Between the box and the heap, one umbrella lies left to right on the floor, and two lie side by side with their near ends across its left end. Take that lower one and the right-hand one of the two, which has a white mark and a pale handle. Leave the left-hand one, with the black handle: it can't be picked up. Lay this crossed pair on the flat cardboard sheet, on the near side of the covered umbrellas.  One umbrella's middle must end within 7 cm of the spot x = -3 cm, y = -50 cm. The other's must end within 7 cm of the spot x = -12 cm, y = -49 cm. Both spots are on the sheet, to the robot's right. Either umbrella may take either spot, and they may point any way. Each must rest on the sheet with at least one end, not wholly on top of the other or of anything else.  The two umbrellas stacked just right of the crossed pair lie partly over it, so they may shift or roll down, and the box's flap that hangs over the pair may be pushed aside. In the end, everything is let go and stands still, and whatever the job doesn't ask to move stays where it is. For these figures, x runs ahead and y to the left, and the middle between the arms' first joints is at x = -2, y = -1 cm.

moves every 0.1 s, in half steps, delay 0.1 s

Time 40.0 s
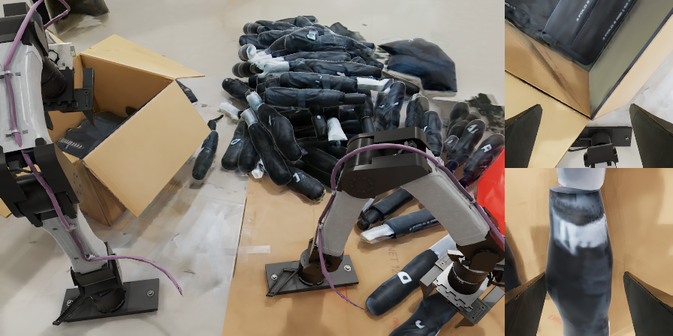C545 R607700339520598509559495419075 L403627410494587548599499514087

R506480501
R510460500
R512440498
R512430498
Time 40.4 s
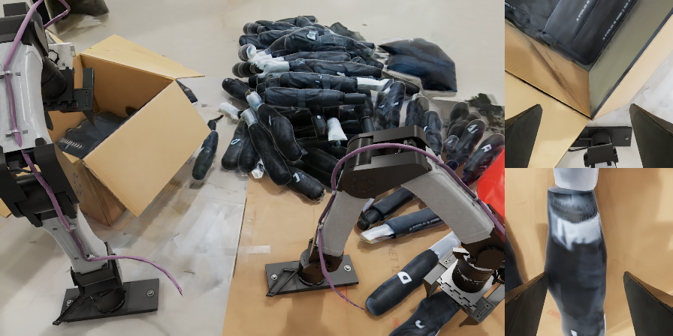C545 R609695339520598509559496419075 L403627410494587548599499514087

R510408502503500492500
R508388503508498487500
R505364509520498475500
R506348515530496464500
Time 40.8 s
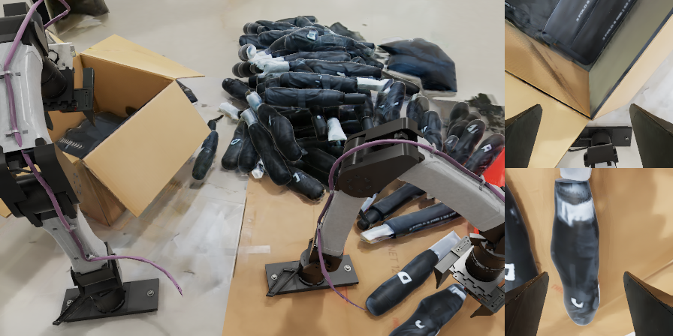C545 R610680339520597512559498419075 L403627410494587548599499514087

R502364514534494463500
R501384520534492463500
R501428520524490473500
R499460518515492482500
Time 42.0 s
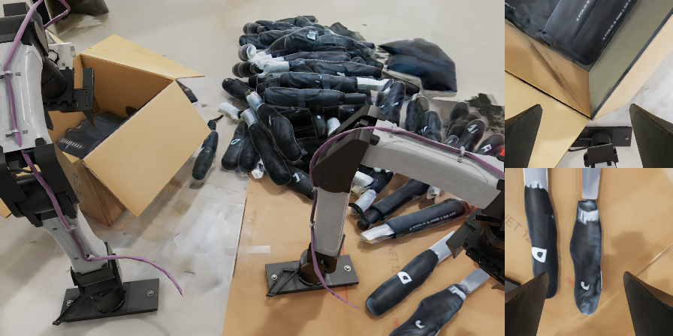C545 R610660342537588531560502420075 L403627410494587548599499514087

hold
hold
hold
hold
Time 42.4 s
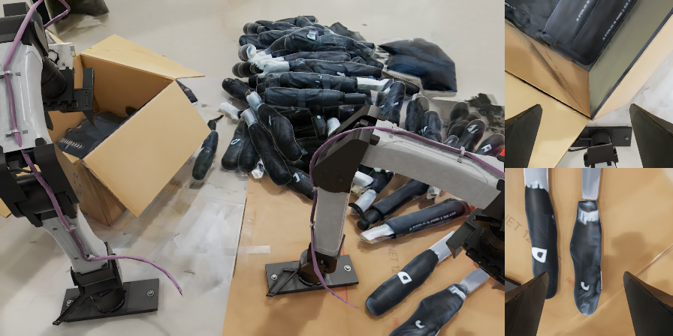C545 R610660342537587531561502420075 L403627410494587548599499514087

hold
hold
hold
hold
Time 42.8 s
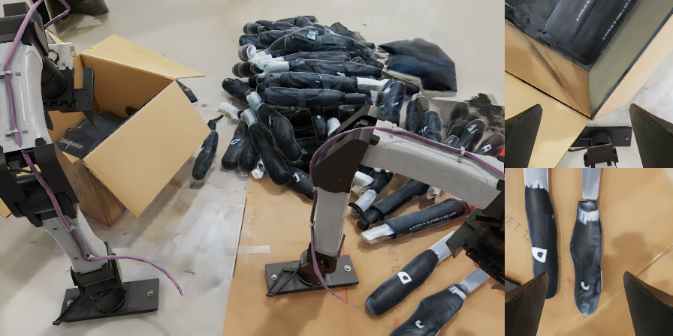C545 R610660342537587531561502420075 L403627410494587548599499514087

hold
hold
hold
hold
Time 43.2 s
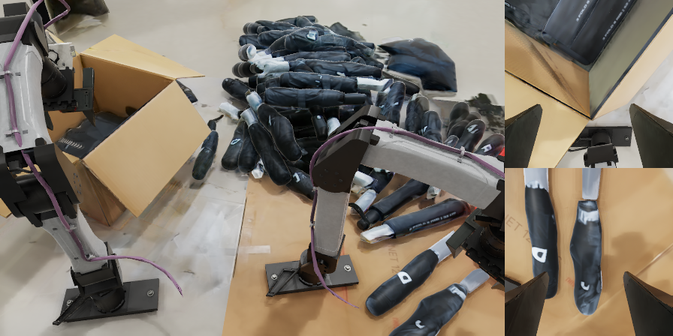C545 R610660342537587531561502420075 L403627410494587548599499514087

done
